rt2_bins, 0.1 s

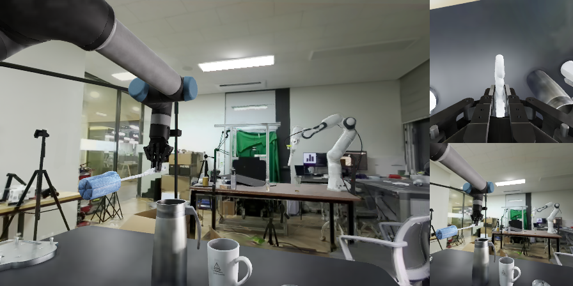R 711 192 319, -11 0 -99, -4 -100 1, 12. Camera 91 -325 350, 91 41 8, 41 -91 1

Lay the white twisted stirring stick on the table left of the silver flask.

0 128 132 105 128 131 128 255
